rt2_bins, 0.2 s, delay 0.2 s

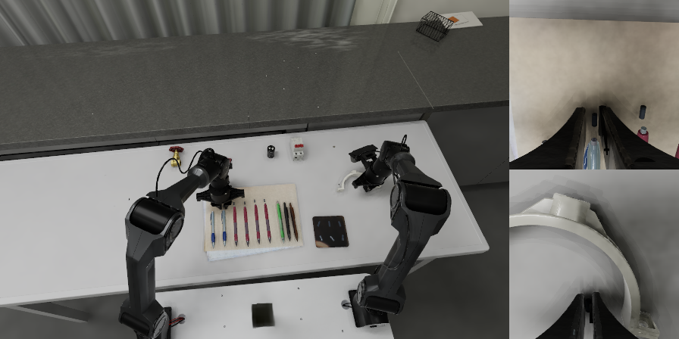R 353 -382 12, -1 0 -100, 32 -95 0, 2. L 330 98 18, 1 0 -100, 0 -100 0, 11. Camera -109 9 942, 52 -2 -85, -8 -100 -2

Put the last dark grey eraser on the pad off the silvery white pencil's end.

0 127 127 137 128 128 128 255 127 128 137 128 129 128 227
